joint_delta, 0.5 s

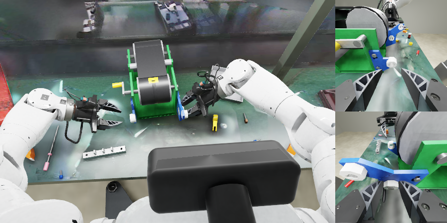R joints -38 -62 20 -50 26 -5 66, 463 -39 97, -10 77 -63, 99 11 -3, 32. L joints 47 -43 -28 -49 -40 -21 -73, 441 208 107, 8 -86 -50, -99 -10 1, 56. Camera 11 48 872, 50 -3 -87, -5 -100 0

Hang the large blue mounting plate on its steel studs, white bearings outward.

R501482497535499486507468 L500500500500500500500501
